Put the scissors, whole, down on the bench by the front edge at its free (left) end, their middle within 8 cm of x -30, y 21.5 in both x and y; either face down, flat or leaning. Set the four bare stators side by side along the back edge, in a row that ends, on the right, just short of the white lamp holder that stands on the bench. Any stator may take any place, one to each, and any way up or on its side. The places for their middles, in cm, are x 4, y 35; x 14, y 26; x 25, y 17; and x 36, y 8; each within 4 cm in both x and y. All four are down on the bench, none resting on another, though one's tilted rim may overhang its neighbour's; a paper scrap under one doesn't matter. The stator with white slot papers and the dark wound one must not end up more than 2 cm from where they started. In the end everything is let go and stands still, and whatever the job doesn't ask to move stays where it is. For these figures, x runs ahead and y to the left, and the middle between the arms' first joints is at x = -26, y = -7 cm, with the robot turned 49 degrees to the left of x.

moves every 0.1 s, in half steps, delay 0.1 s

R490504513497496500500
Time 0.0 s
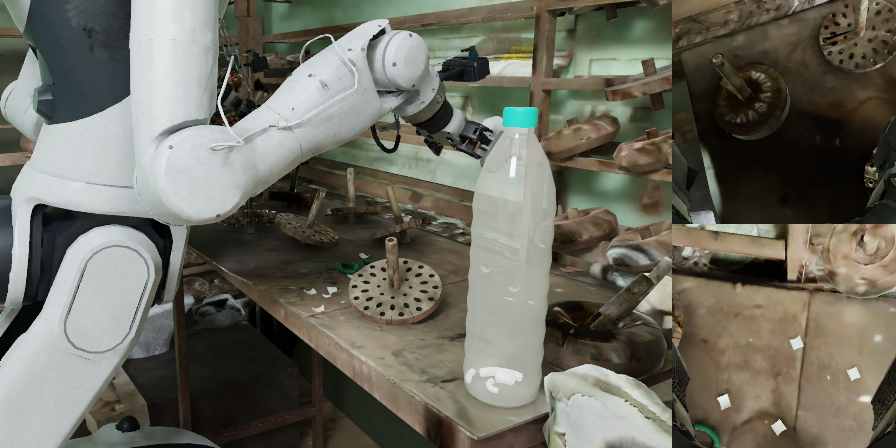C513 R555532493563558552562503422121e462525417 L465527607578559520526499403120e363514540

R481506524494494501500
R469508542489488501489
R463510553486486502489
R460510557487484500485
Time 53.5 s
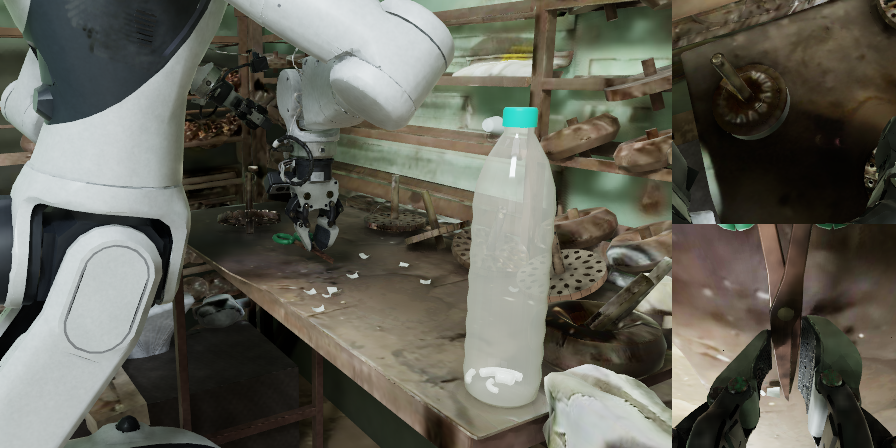C513 R492567494500600500591500541017e517495423 L465527607578559520526499403120e363514540

R445508543500488500490
R444508542500488500490e501502572
R443510544500488500490e502494575
R447508545501488498490
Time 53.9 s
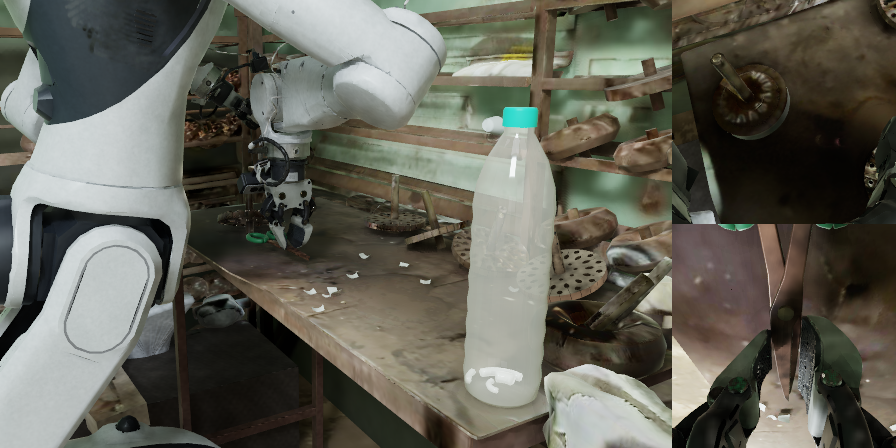C513 R481569502500600500588500548017e517496437 L465527607578559520526499403120e363514540

R447508548500490500490
R446510546500492500490e486496576
R446510546e486488578
R453510547
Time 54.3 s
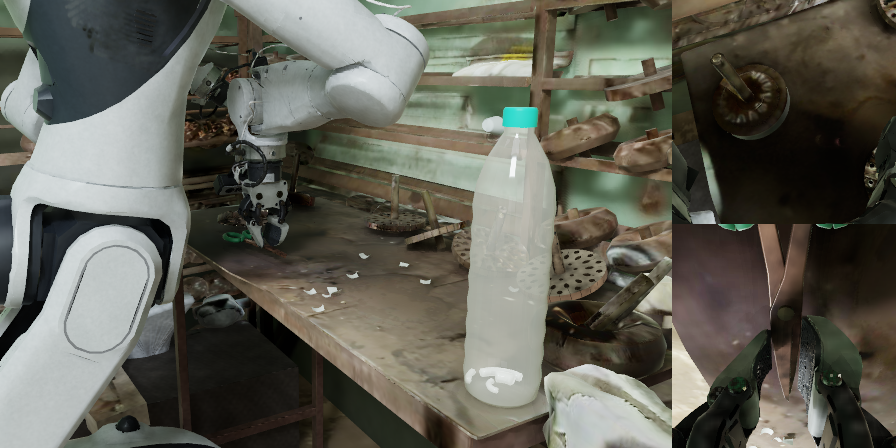C513 R470571511500600500585500553017e514496451 L465527607578559520526499403120e363514540

R454510548
R469508529e486484550
R475506526e493474548
R484506530
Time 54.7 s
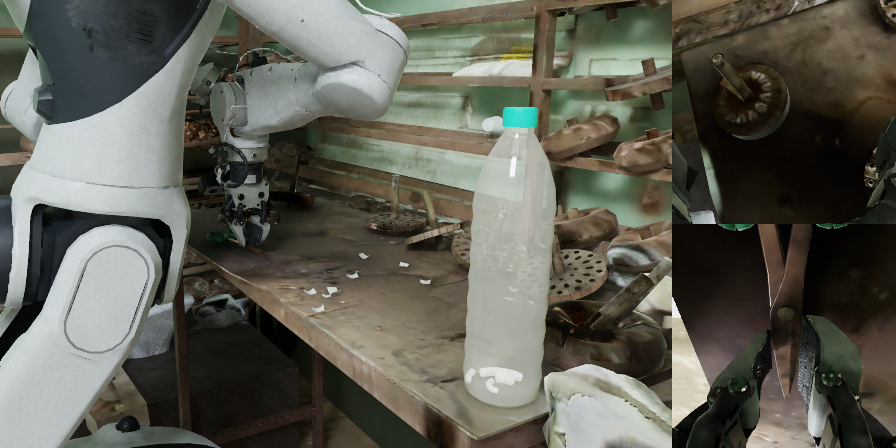C513 R462573519500600500584500554017e510495463 L465527607578559520526499403120e363514540

R478504531
R478504521e489480537
R482504516e493472538
R494502518
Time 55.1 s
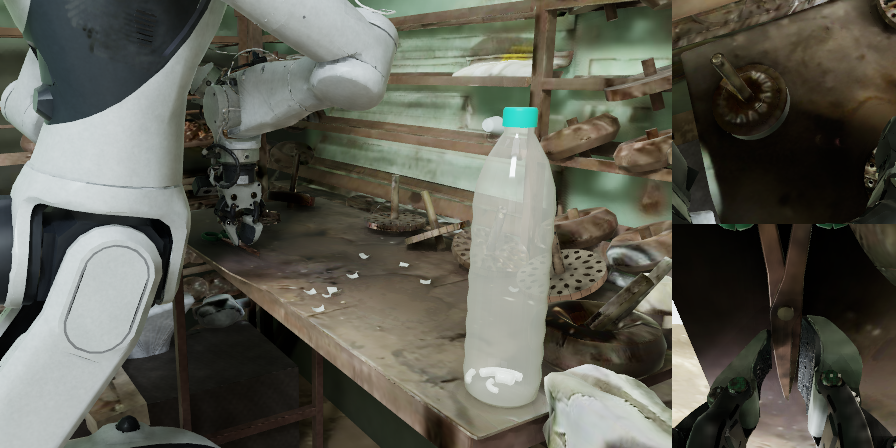C513 R458574524499600500584500554017e508492470 L465527607578559520526499403120e363514540

R495502516
R490502513e493480525
R489502511e493474528
R496500515
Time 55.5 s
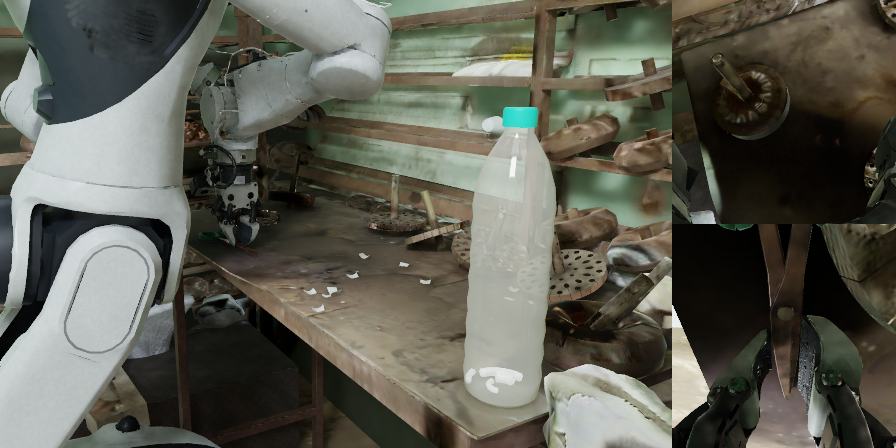C513 R456574526500600500584500554017e507489475 L465527607578559520526499403120e363514540

R496500512
R495500506500498500519
R496500502500498500519e499492507
R497500500500500500515e499492507
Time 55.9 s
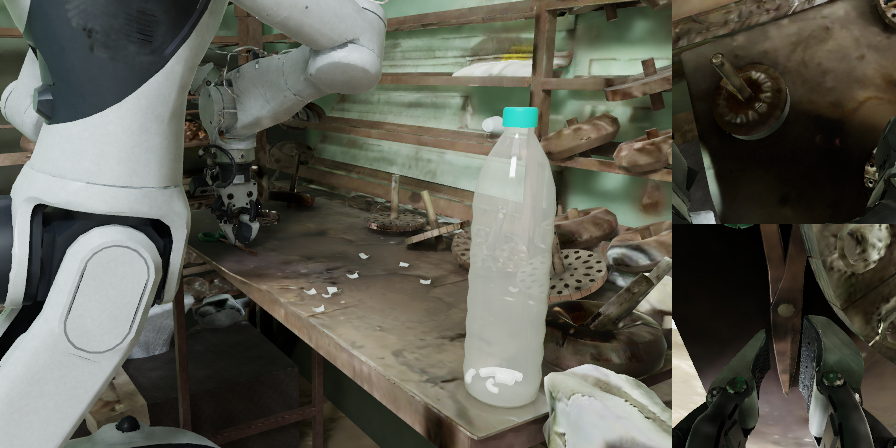C513 R456574528500600500584500554025e506487477 L465527607578559520526499403120e363514540

hold
hold
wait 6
R511494483
R523486467
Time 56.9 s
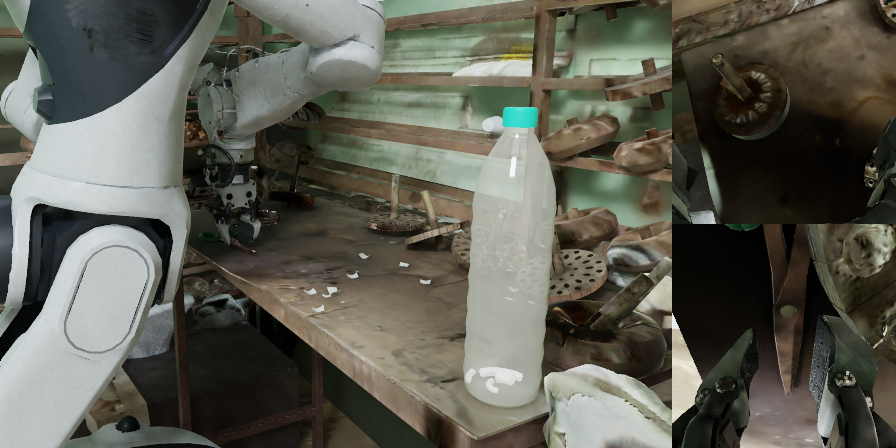C513 R456574528500600500584499554034e507485477 L465527607578559520526499403120e363514540

R535476459
R538466459e544456471
R540450468e543442475
R547440479
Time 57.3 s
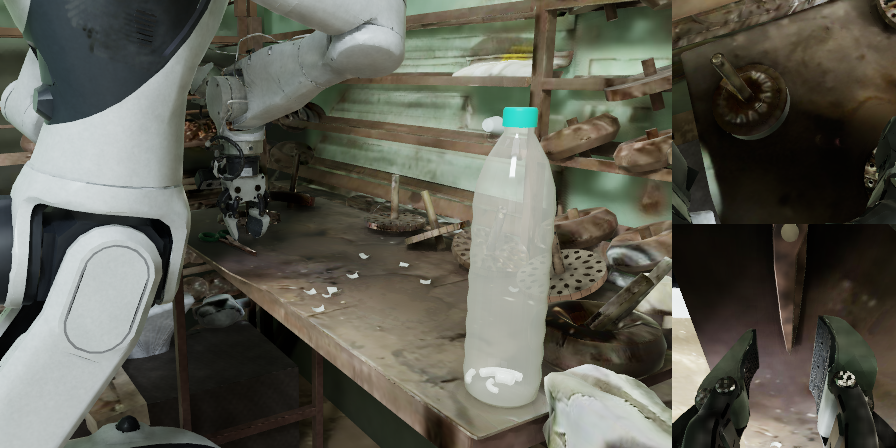C513 R462568520500600500584500554034e514480471 L465527607578559520526499403120e363514540

R552426482
R555416479
R545430485e530430468
R534448489e520434480
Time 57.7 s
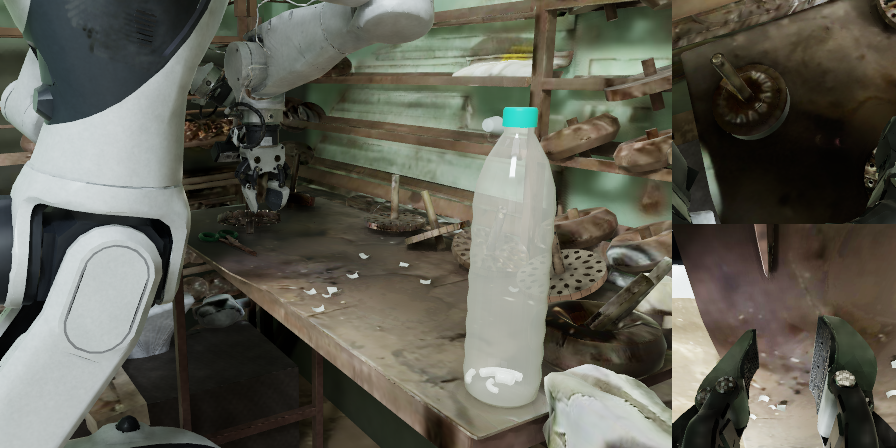C513 R471554516500600500584500554034e521469465 L465527607578559520526499403120e363514540

R522472495
R510490500
hold
hold
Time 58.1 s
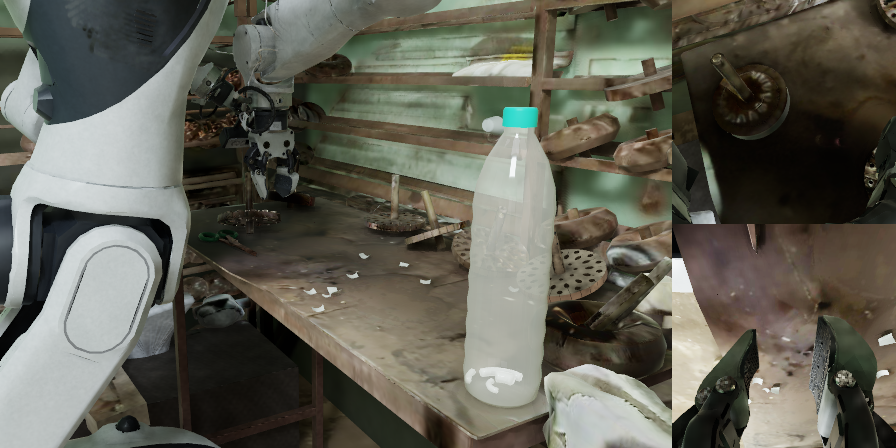C513 R475549515501600500584499554034e523462463 L465527607578559520526499403120e363514540

hold
hold
hold
hold
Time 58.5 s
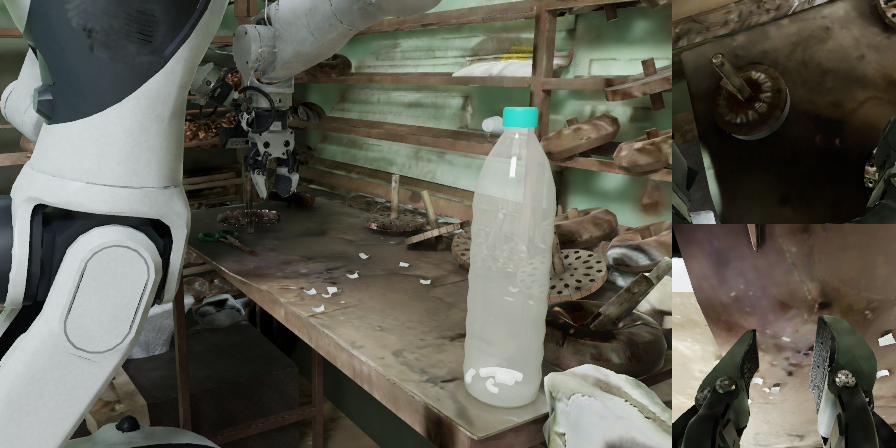C513 R475549515501600500584499554034e523462463 L465527607578559520526499403120e363514540

hold
hold
hold
hold
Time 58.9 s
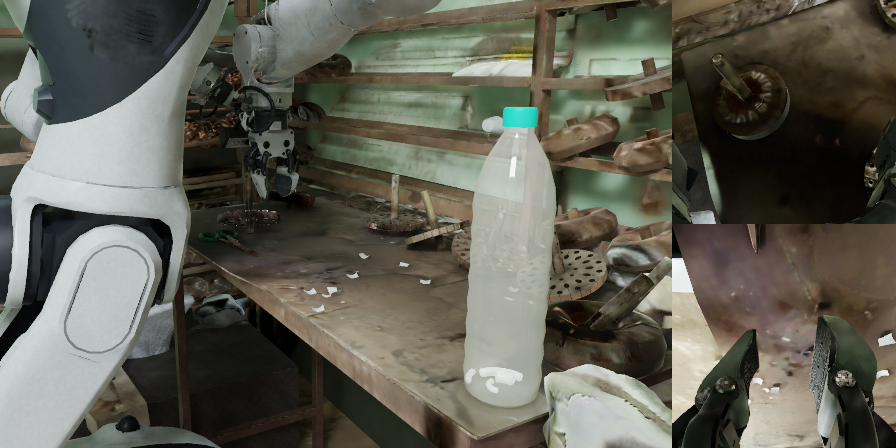C513 R475549515501600500584499554034e523462463 L465527607578559520526499403120e363514540

hold
hold
hold
hold
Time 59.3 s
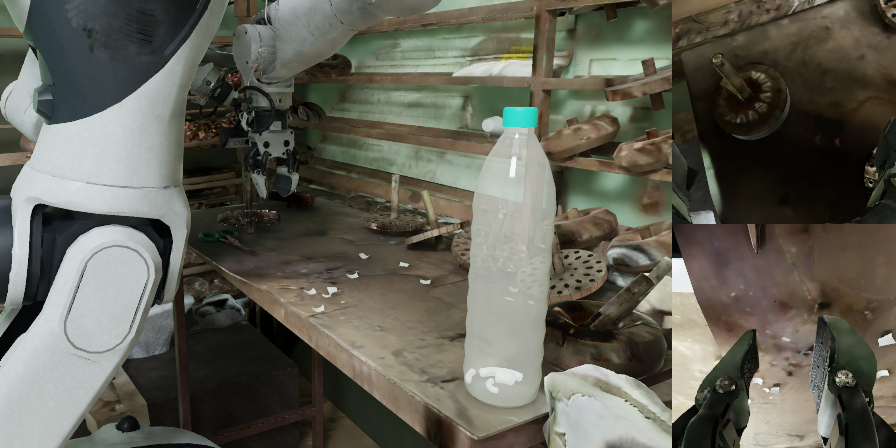C513 R475549515501600500584499554034e523462463 L465527607578559520526499403120e363514540

done
